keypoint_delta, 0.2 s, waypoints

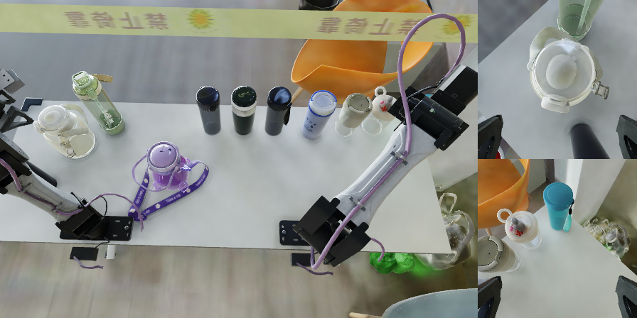R 429 598 382, 49 72 50, 71 0 -71, 88. L -577 675 451, 29 90 33, 72 2 -69, 85. Camera 926, 0 91 42, 100 0 0

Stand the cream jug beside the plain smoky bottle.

R501499500494502504502502499 L502518504510490503521496501
